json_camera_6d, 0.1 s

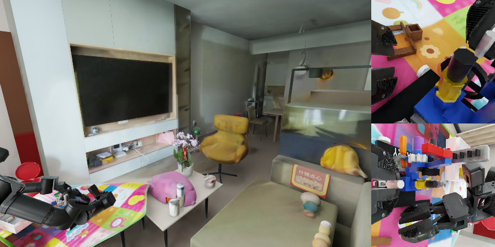R -751 624 1265, -84 43 33, 26 -23 94, 13. L -802 655 1397, 67 69 28, -64 72 -27, 19. Camera 1021, 0 -97 -24
{"right": {"position": [-0.751, 0.624, 1.265], "rotation": [-0.476, -0.876, -0.082, 0.256, -0.227, 0.940], "gripper": 0.013}, "left": {"position": [-0.802, 0.655, 1.397], "rotation": [0.387, 0.000, -0.922, -0.636, 0.724, -0.266], "gripper": 0.019}}

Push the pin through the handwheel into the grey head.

{"right": {"position": [-0.751, 0.630, 1.265], "rotation": [-0.475, -0.876, -0.081, 0.256, -0.225, 0.940], "gripper": 0.000}, "left": {"position": [-0.802, 0.655, 1.397], "rotation": [0.388, 0.000, -0.922, -0.636, 0.724, -0.268], "gripper": 0.019}}
